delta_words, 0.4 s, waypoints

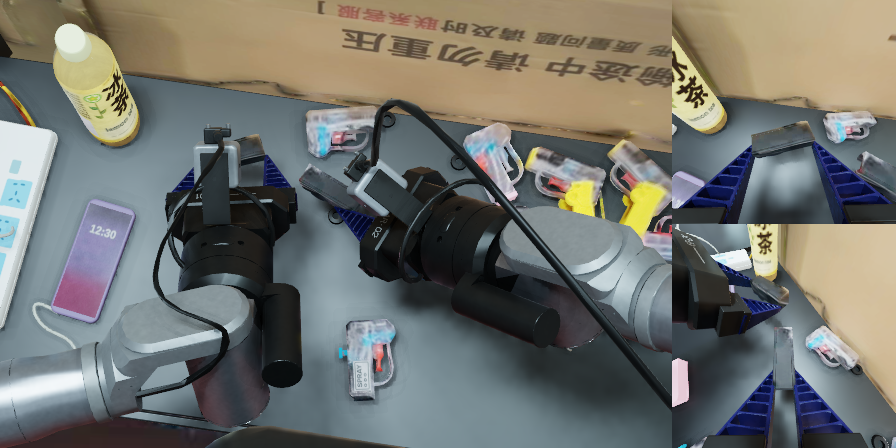R 12 1065 267, -67 62 41, 53 0 85, 21. L -109 1061 308, -4 57 82, 100 0 4, 67. Camera 1139, 0 98 22, 100 0 0

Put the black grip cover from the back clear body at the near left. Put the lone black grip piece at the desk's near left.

R left 43 down 17 near 64 ccw 12 close 15 L left 41 down 19 near 89 cw 16 close 17
